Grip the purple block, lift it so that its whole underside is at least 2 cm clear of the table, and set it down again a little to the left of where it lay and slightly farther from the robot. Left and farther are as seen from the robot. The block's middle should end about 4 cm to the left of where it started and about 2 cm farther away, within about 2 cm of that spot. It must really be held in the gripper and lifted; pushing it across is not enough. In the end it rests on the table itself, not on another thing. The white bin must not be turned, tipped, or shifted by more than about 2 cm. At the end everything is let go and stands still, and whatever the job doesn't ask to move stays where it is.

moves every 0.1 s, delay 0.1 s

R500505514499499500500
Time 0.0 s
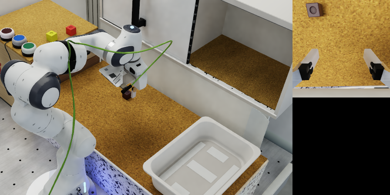C541 R494787593496600505566506425081e420707501

R501510528499498499500
R501511529
R501511527499499499500
R500510527499498499500
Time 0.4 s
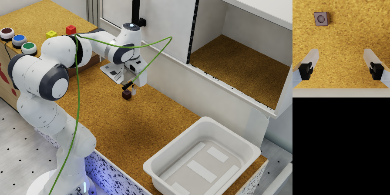C541 R495791602497600504568505427081e426704508

R499510526
R501514525498499499500
R503511520
R500512523499498499500
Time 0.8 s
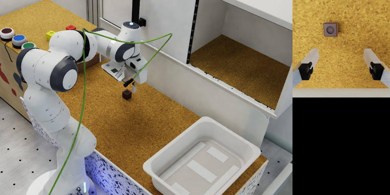C541 R495796611498600502570503428081e431702514

R501508515
R502507508
R501508506499500499500
R500511508
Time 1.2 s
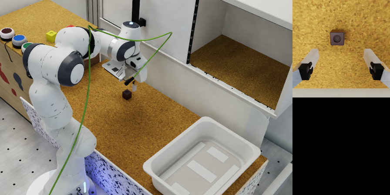C541 R495799617499600501571502429081e435701520

R500511508
R501506506500499499500
R500505504
R500506505
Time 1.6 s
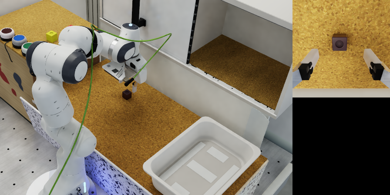C541 R495803619499600500571501430081e437701523

R500507505
R501505504
R500502503
hold
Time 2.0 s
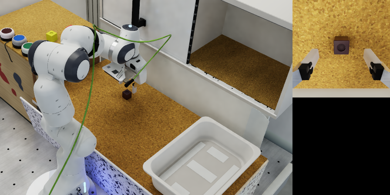C541 R495805620500600500571501430081e438701525

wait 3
R500511501
R500519500
R500523500
R500511500
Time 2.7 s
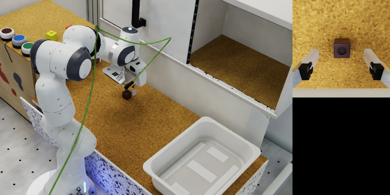C541 R495810621500600500571500430081e440701526

R500506500
R500507500
R500511500
R501510501
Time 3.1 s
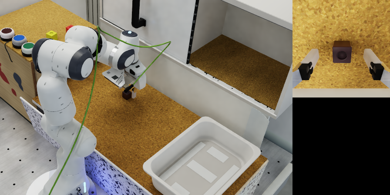C541 R495814621500600500571500430081e441701528

R501507500
R500507499
R500508499
R500506500
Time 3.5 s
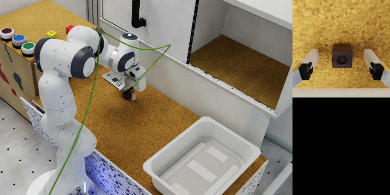C541 R495817621500600500572500430081e442702529

R501503500
hold
hold
hold
R500500500500499500460
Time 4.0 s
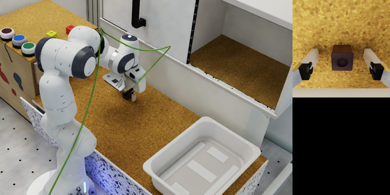C541 R495818621500600500572500430081e443702530

R500500500500499500460
R500500500500500500460
R500500500500500500460
R500500500500500500465
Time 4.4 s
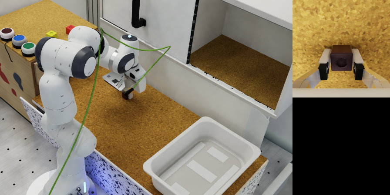C541 R495818621500600500572500430033e443702530

R500500500500500500468
R500500500500500500468
R500500500500500500468
R500487500
R500474501
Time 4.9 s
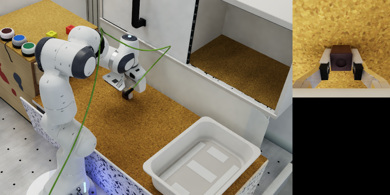C541 R495818621500600500572500430033e442702530

R496469508
R492476516
R491492518
R494498514
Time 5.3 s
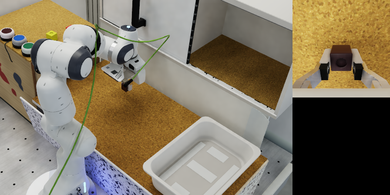C541 R493808625500600501572500431033e440701528

R497500508
R497499508
R496499508
R497500508
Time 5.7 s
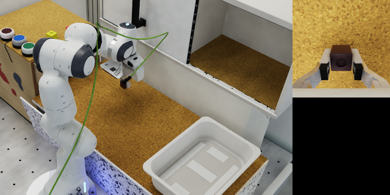C541 R492808629500600501572501430033e442702530

R497499507
R498499505
R499499503
hold
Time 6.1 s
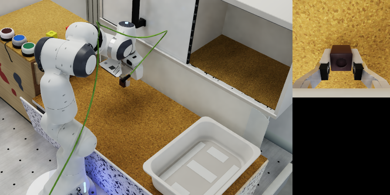C541 R491808631500600501572501430033e443702531

hold
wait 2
R500508500
R500515500
R500519500
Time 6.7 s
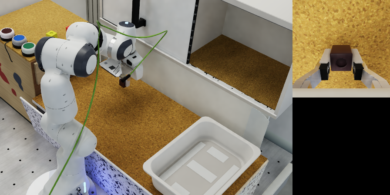C541 R491810631499600500572500430033e443702532

R500510500
R500506500
R500506500
R500509500
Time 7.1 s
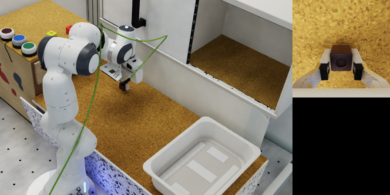C541 R491814631500600500572500430033e445702534

R500509501
R500507501
R500507500
R500506500
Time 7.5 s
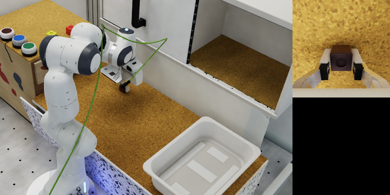C541 R491817631500600500572500430033e446702535

R500504500
hold
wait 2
R500500500500500500540
R500500500500500500540
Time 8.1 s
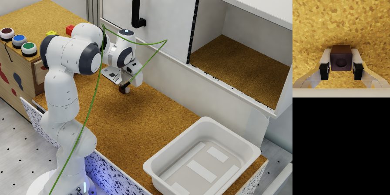C541 R491818631500600500572500430038e446703536

R500499500500500500540
R500499500500500500522
R500484500500500500507
R500470500
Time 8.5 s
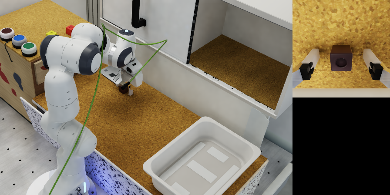C541 R491817631500600500572500430080e445702534

R499452499
R498446499
R499468499
R499490499
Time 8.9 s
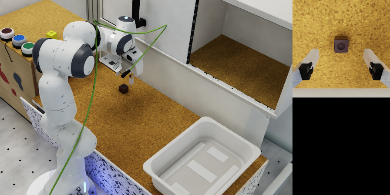C541 R491797631501600500572500430080e441702529

R500507500
R500503501
R500498501
hold
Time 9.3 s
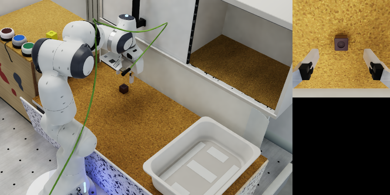C541 R491799631500600500572500430080e441701529

hold
hold
hold
hold
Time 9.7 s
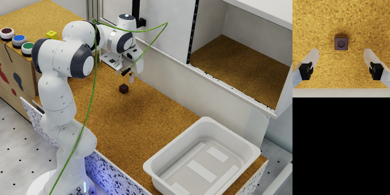C541 R491799631500600500572500430080e441701529

hold
hold
hold
hold
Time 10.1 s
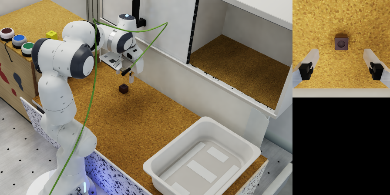C541 R491799631500600500572500430080e441701529

hold
hold
hold
hold
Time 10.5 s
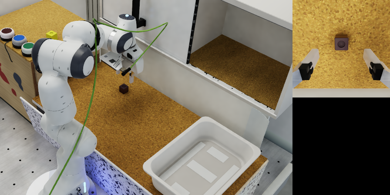C541 R491799631500600500572500430080e441701529

hold
hold
hold
hold
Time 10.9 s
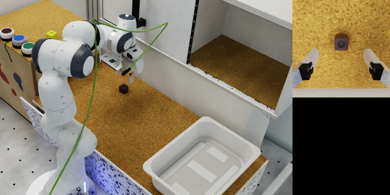C541 R491799631500600500572500430080e441701529

done
